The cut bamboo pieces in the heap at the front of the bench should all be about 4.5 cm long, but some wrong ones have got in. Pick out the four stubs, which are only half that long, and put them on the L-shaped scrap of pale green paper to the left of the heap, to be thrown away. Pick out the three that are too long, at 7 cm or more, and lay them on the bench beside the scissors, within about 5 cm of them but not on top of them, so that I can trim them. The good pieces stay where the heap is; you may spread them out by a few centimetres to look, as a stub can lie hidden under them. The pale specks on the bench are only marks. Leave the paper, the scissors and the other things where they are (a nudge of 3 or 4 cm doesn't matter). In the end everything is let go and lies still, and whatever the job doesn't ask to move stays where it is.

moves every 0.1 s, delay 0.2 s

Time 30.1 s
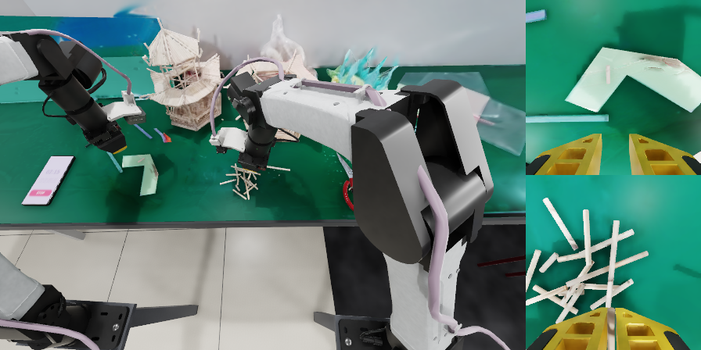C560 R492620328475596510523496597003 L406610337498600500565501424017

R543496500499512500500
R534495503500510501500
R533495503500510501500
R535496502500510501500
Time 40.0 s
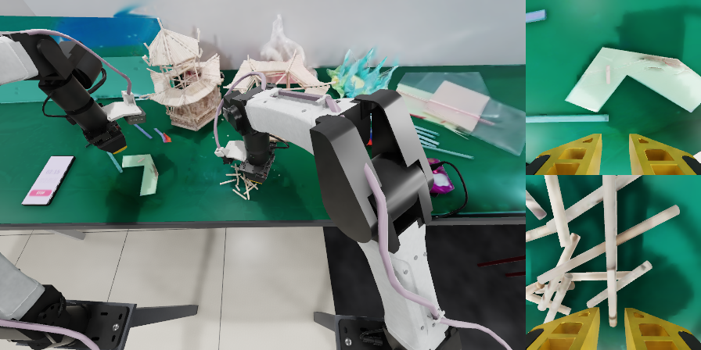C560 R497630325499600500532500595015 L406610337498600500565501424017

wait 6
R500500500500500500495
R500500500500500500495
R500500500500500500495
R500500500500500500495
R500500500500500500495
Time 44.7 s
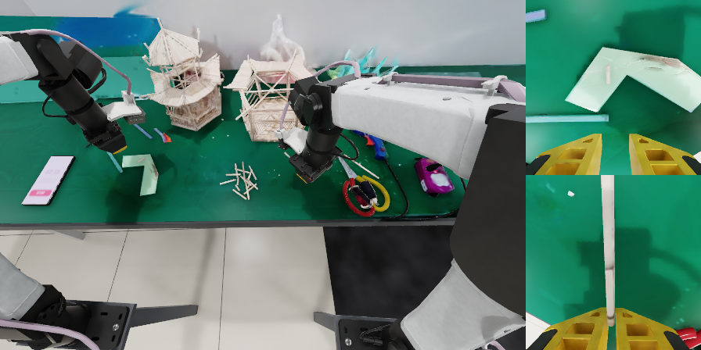C560 R529618317498600505578499562003 L406610337498600500565501424017

R536503494498519500500
R537502502498520500500
R538502508498522500500
R533503507497518500500
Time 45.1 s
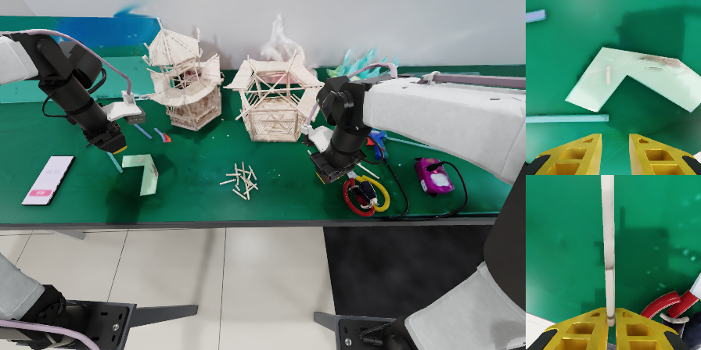C560 R540618316498600504589499546003 L406610337498600500565501424017

R520508520498519500500
R509515532497520500500
R505519529496517500500
R507529516495513500500
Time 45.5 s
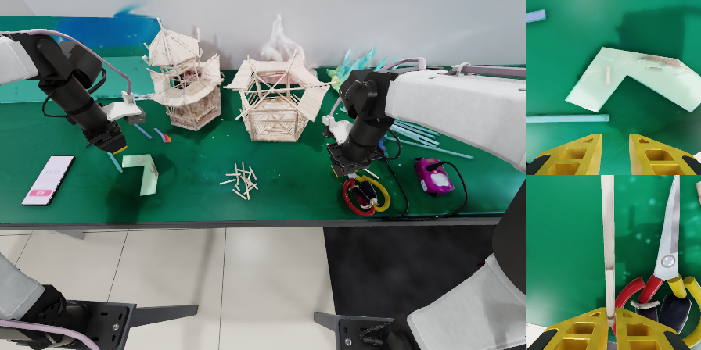C560 R548616320499600505596500529003 L406610337498600500565501424017

R507534507496509500500
R506534504497506500500
R506533500496505500500
R507531494494504500500
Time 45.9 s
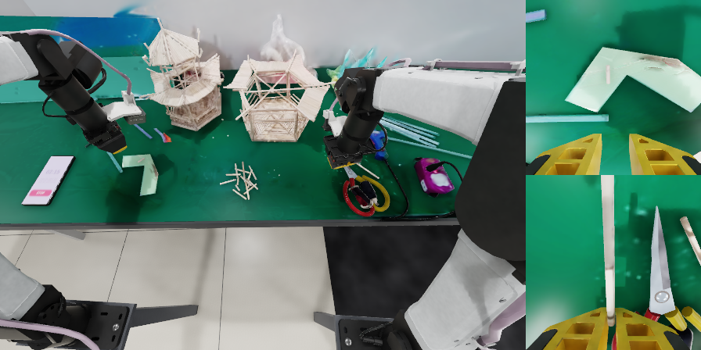C560 R548622327499600505598500518003 L406610337498600500565501424017

R507529492494503500500
R507525492494503500500
R507522492494502500500
R506520492495502500500
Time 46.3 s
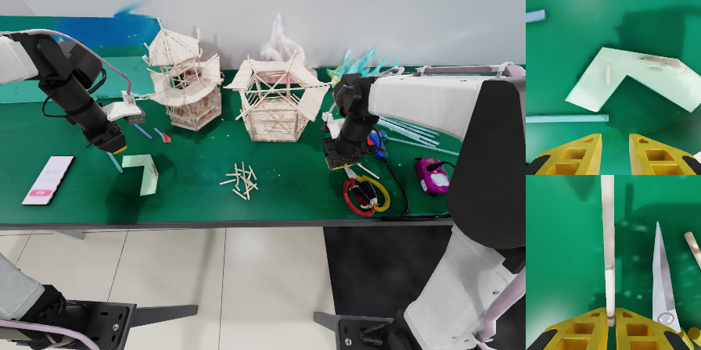C560 R548625328499600506599500517003 L406610337498600500565501424017

R506520492495502500500
R506519492494502499500
R506518493495502499500
R505515494495502500500
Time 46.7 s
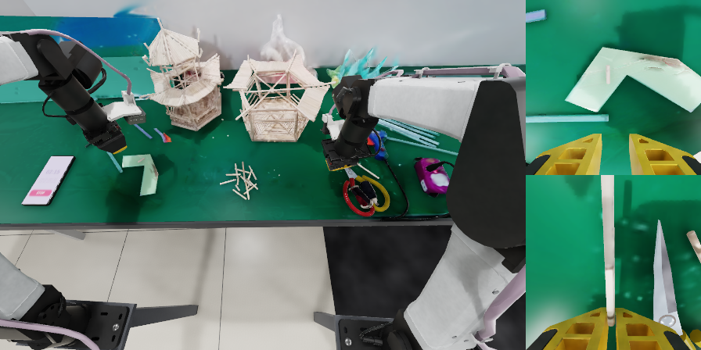C560 R548626328499600505599500516003 L406610337498600500565501424017

R504509496497501500500
R502504499499501500514
R500501499500500500512
R499501499500500500506
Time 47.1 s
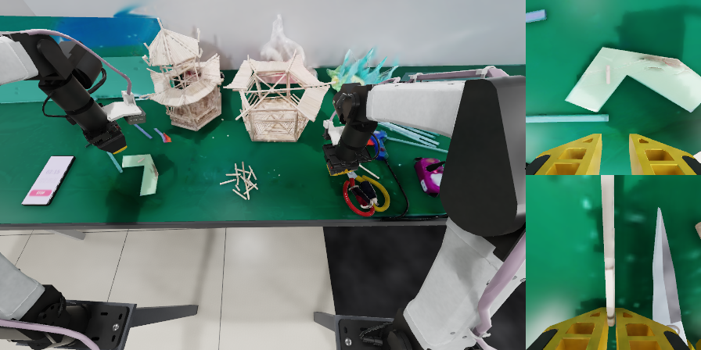C560 R550630326499600501599500515006 L406610337498600500565501424017

hold
hold
hold
R499489504503500500500
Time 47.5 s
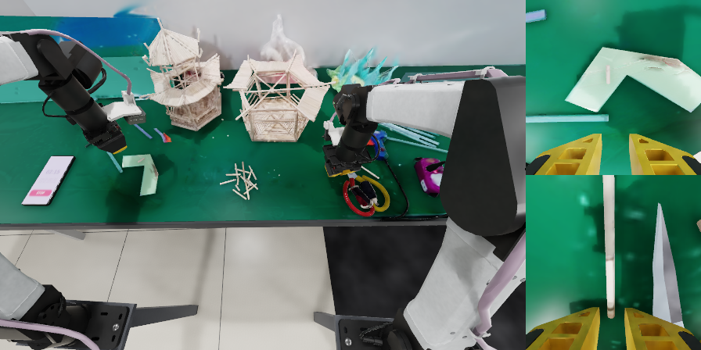C560 R550631326499600501599500514015 L406610337498600500565501424017

R499478507507500501500
R498465510511500501500
R498452513515500502500
R495455501513493501540
R493467487509486500540
R487481478505479499519
R481487478503473499500
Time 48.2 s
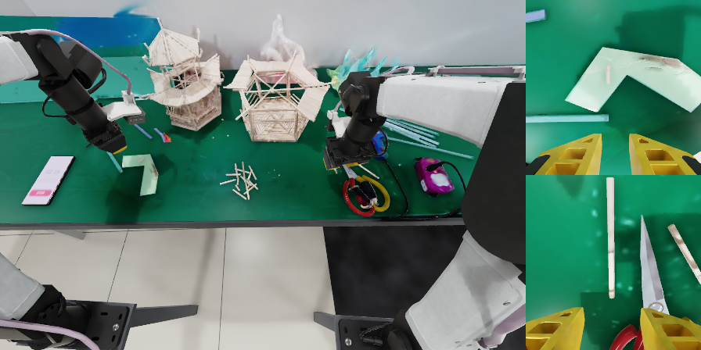C560 R550622327499599510599500515045 L406610337498600500565501424017

R472486485503470499500
R469484491504469499500
R467484495504469499500
R466484496503469499500
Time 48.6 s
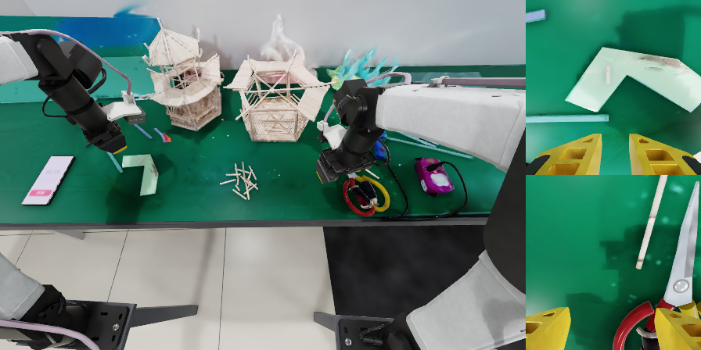C560 R545622320498600509593499536054 L406610337498600500565501424017

R466484499503469499500
R465483505503469499500
R465484511504469500500
R465488513503469500500
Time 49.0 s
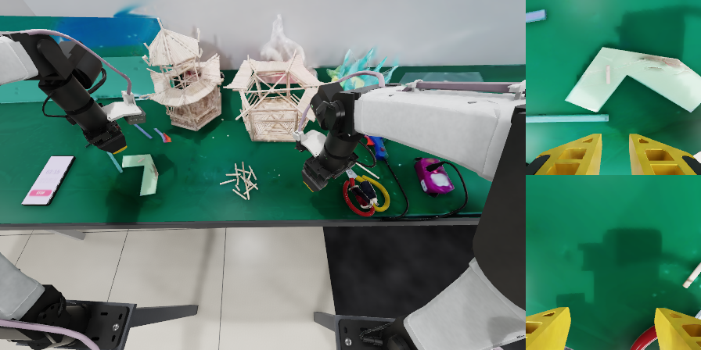C560 R536621317497600507579498561054 L406610337498600500565501424017

R466492510501469499500
R465492510500469499500
R464491510501468499500
R463491511501468499500
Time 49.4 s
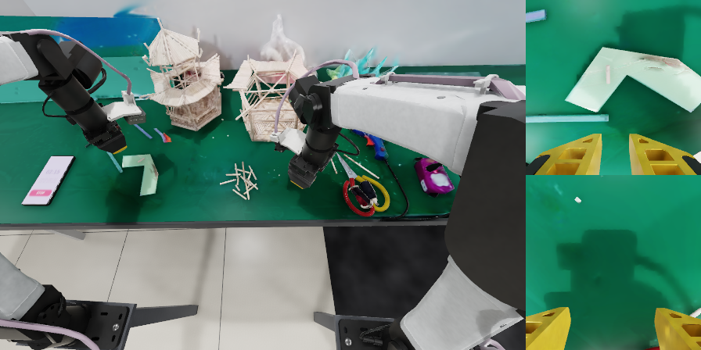C560 R526619320497600507559497581054 L406610337498600500565501424017

R463491510501468499500
R464492510501469499500
R464492510501469500500
R465492510501469500500
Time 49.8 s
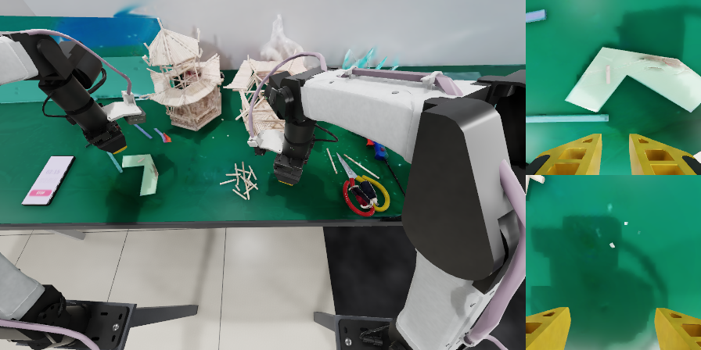C560 R516618323497600504533497594054 L406610337498600500565501424017

R464492509501468500500
R464492508501468499500
R463493508501468499500
R464494508501468499500
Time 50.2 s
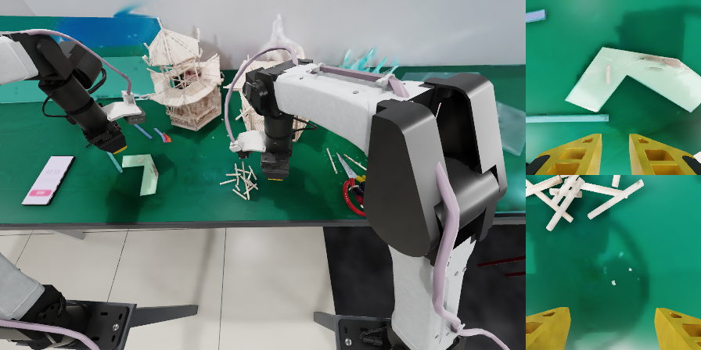C560 R506618326498600502506498600054 L406610337498600500565501424018

R474495506501476500500
R480501505501478500500
R484505504501480500500
R484507503501480499500
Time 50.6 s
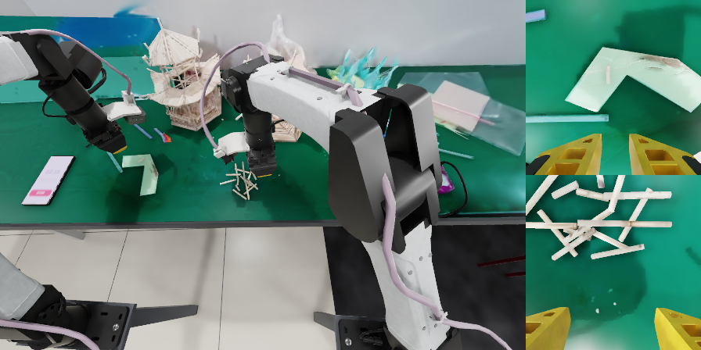C560 R497618328498600501480499598054 L406610337498600500565501424018

R486504501500484499500
R489503501501487500500
R492502502501491501500
R494503501501492500500
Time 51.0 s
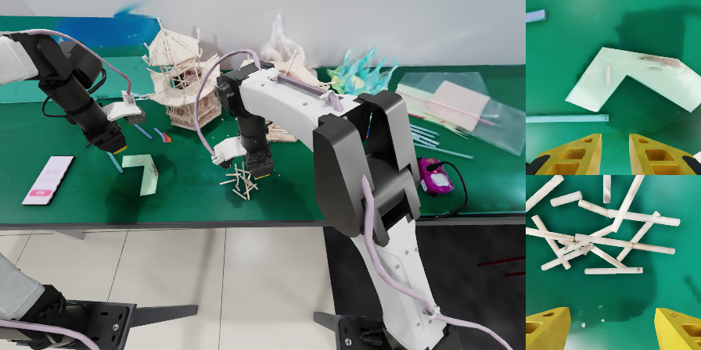C560 R495622329499600500467500594054 L406610337498600500565501424018

R495506500501493500500
R495509499501494500500
R497511497500494499500
R498508496499495499500
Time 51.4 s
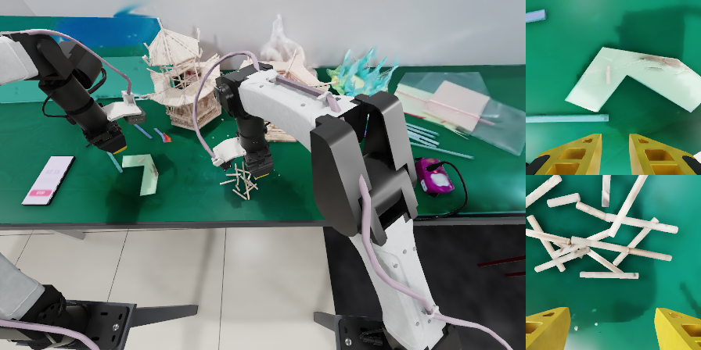C560 R494623329498600501463499593054 L406610337498600500565501424018

R498505496499495499500
R497504497499496499500
R497504497499496499500
R497504497499496499500
